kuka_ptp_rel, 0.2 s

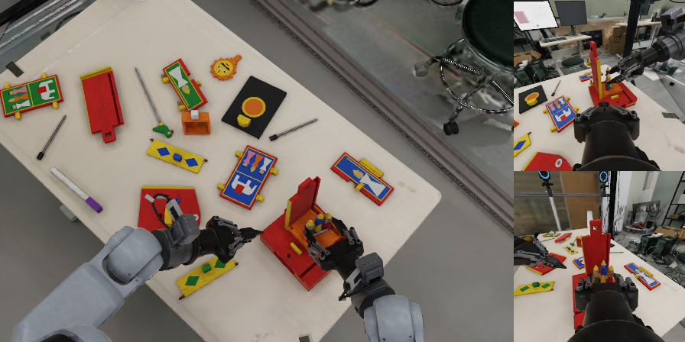R joints -25 80 -34 69 26 -18 -25, 506 244 93, 28 83 -48, 95 -32 0, 56. L joints 95 -69 -49 -112 -11 24 28, 401 310 98, 78 -27 -56, -33 -95 0, 0. Camera 106 -6 1335, 28 31 -91, 74 -67 0

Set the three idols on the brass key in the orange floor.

R: PTP_REL {A1 -4.86, A2 0.66, A3 1.96, A4 4.70, A5 0.05, A6 -3.47, A7 9.98}
R: GRIP(41.1)
